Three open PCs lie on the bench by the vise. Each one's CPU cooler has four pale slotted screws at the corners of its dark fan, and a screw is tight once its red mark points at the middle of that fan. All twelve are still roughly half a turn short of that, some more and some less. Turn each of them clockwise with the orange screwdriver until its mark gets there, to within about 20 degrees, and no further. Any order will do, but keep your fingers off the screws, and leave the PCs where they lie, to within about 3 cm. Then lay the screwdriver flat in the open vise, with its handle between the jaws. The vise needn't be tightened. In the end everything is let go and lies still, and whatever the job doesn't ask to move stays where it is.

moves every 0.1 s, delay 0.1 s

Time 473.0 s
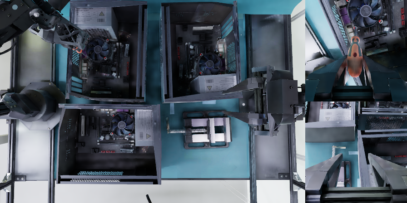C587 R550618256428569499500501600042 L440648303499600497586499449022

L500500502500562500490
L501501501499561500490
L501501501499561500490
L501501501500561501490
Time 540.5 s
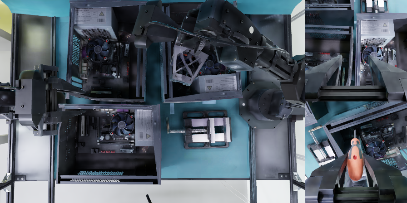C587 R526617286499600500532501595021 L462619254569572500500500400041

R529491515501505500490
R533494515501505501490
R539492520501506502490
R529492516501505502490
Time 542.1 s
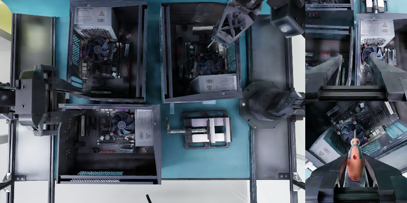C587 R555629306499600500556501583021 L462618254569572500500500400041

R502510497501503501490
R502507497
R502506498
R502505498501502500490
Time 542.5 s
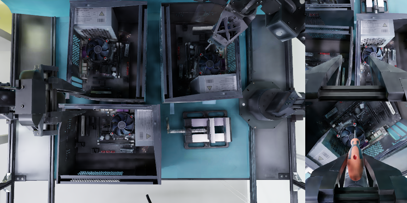C587 R554634306499600500559501581021 L462618254569572500500500400041

R502505498
R502505497500502501490
R502502497
R502499497
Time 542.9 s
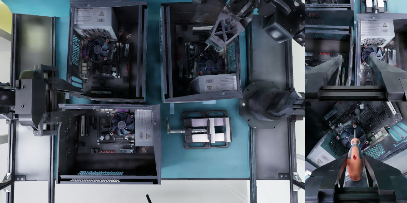C587 R554637307499600500560501580021 L462618254569572500500500400041

R503497497
R503497497
R503497497
R501497498
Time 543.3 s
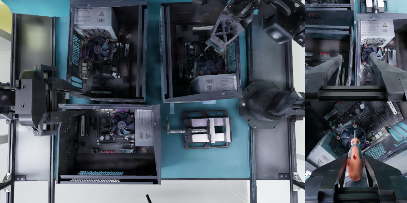C587 R555637306498600500560501580021 L462618254569572500500500400041

R501498499
hold
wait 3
R500500500500478500490
R500500500501455500490
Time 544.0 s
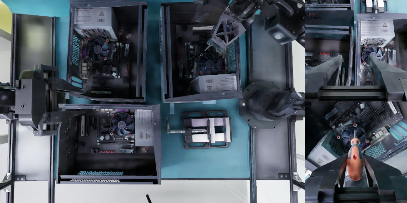C587 R555637306498600500554501584021 L462618254569572500500500400041

R500500500501442500490
R500500500500440500490
R499500500500440500490
R499500500500439500490
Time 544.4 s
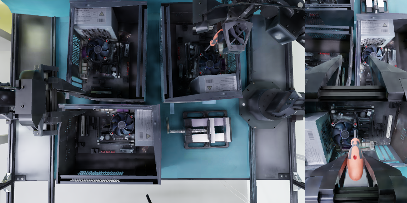C587 R554636307498600499480500598021 L462618254569572500500500400041

R499500501500439500490
R499500501500439500490
R499500501500440500490
R498500500500440500490
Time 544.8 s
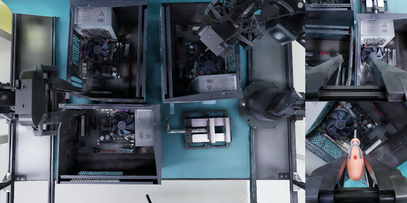C587 R553636306499600499416500554021 L462618254569572500500500400041

R498500500500462500490
R498500501500484500490
R499500501500496500490
R499500501
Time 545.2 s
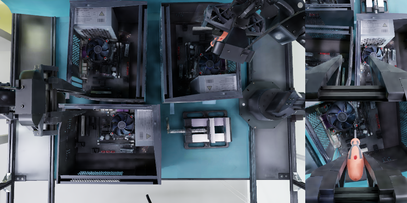C587 R553636306499600499403500525021 L462618254569572500500500400041

R498500501
hold
R498500501
R499500501
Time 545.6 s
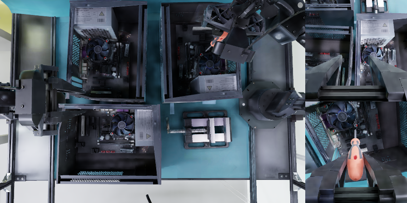C587 R553636306499600499403499524021 L462619254569572500500500400041

R499500501
hold
hold
R499502501
hold
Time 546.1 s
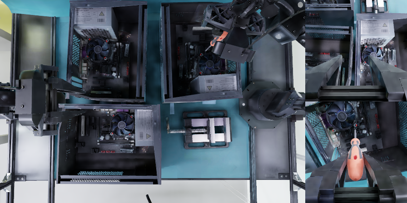C587 R552636306499600499403499524021 L462618254569572500500500400041

hold
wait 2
R500505500
R500511500
R502516500
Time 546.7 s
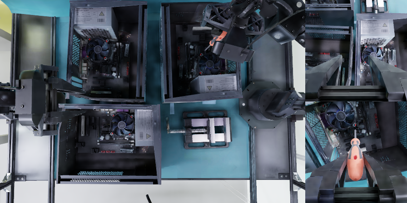C587 R552637307498600499403498524021 L462618254569572500500500400041

R503517499499501499490
R503513499
R503511498
R503512498
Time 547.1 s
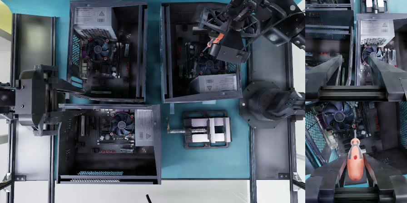C587 R552641307498600499403498524021 L462618254569572500500500400041

R503511498
R503510498
R503511498
R503509498
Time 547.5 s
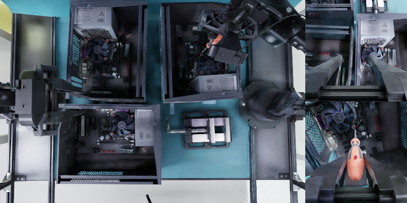C587 R552644307498600499403499524021 L462618254569572500500500400041

R503506498
R503504498
R503504498
R503502499
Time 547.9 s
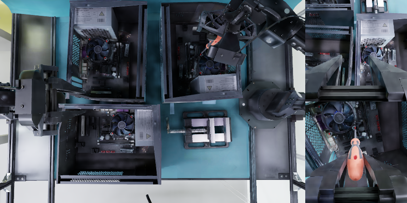C587 R552645307499600499403499524021 L462618254569572500500500400041

R502501499
hold
hold
hold
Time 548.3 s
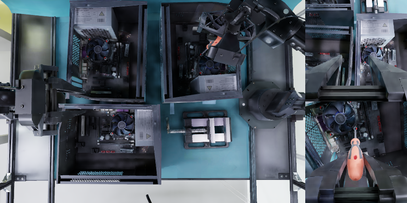C587 R552646306500600498403500525021 L462618254569572500500500400041

hold
R500501499
R500504498
R499503499
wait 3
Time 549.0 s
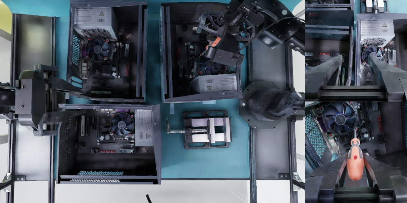C587 R552647306499600498403500525021 L462618254569572500500500400041

hold
R499500499
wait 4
R499500499
R498500498
R499500499
R499500500
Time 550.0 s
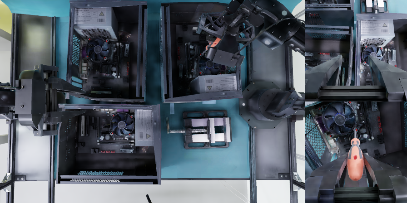C587 R552647306499600498403500525021 L462618254569572500500500400041

hold
hold
R500500500
R501500500
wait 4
R500501500
R500502500
R500504500
R500506499
R500504500
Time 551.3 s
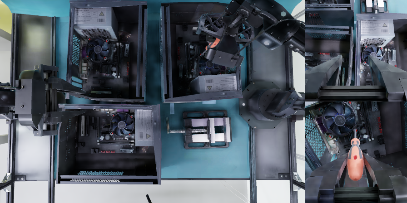C587 R552648306499600498403500525021 L462618254569572500500500400041

R500503500
R500503500
R499503500
R499503500
R499503500
R500503500
R500503501
R500503500
R500494500
R499485500
R499483500
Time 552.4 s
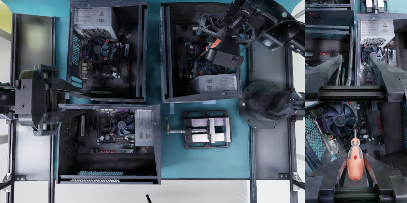C587 R553647306499600498403500525021 L462618254569572500500500400041

R498485502
R497493502
R497500501
R497502502
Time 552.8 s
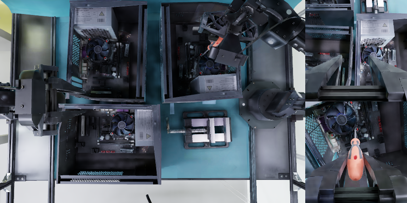C587 R553644306499600498403500525021 L462618254569572500500500400041

R498504501
R499506500
R500504500
R499502500
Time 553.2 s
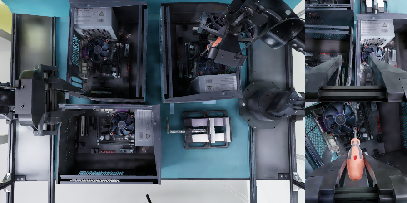C587 R552645306499600499403499525021 L462618254569572500500500400041

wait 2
R499504501
R500506501
R501506501
R501504501
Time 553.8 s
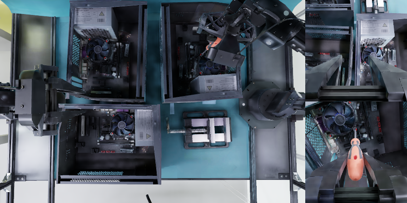C587 R552647306499600499403499525021 L462618254569572500500500400041

R501502501
R501502501
R501501501
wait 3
R500502501
R500503501
R500504501
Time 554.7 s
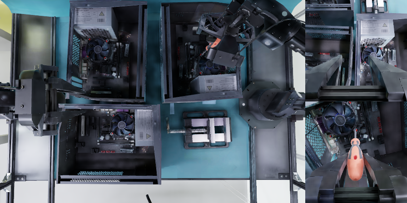C587 R552647306499600498403500525021 L462618254569572500500500400041

R500506501
R501504501
R501503501
R500503501
R500503501
R500503501
R500503501
R500503501
R500503501
R500502500
R500501500
R500501500500521500490
R500501500500542499490
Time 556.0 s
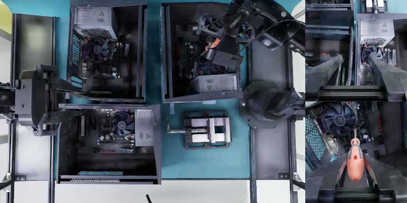C587 R552648306499600499405499532021 L462618254569572500500500400041

R500501500500555499490
R500501500500557499490
R500501500500557500490
R500501500500557500490
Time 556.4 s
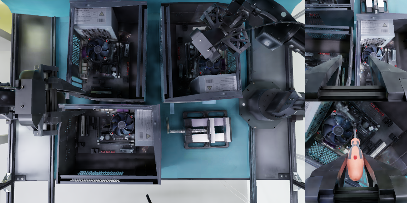C587 R553648307498600499451500587021 L462618254569572500500500400041

R500501500500557499490
R501501500500557499490
R501501499500556500490
R500501499500557500490
